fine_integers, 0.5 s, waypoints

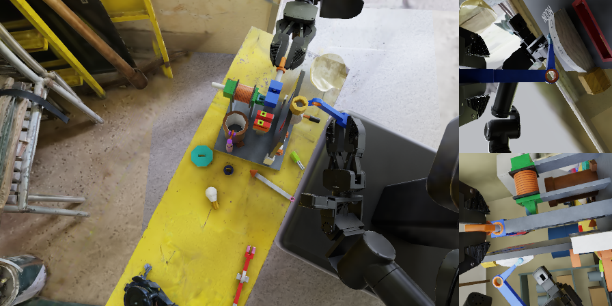R 356 -112 200, -10 99 11, -98 -11 17, 10. L 165 -51 174, 40 -89 20, -55 -7 83, 18. Camera 314 268 913, 9 -18 -98, -90 -44 0
35636,-11248,20032,-11251,12075,14617,983,16530,-5115,17363,14205,-985,8237,1781

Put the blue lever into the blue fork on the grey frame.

35612,-11236,20020,-11255,12067,14608,0,19012,-4806,17304,14222,-988,8229,0
